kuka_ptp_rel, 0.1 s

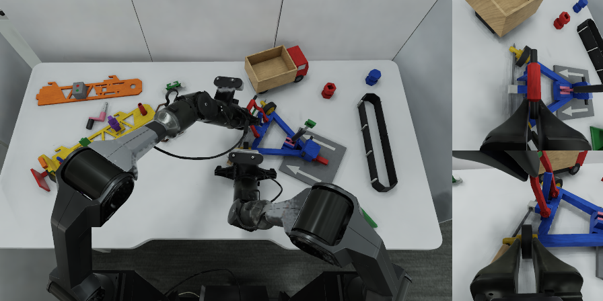R joints 62 127 -53 77 -53 -25, 341 -38 42, 86 -4 -50, -5 -100 -1, 14. L joints -32 121 -88 -38 31 17, 411 -44 109, 28 -56 -78, -43 -80 42, 8. Camera 2 -3 847, 40 2 -92, 1 -100 -2

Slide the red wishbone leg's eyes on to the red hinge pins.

R: GRIP(26.3)
L: PTP_REL {A1 0.03, A2 0.02, A3 0.02, A4 -0.17, A5 -0.04, A6 0.16}
L: GRIP(0.0)
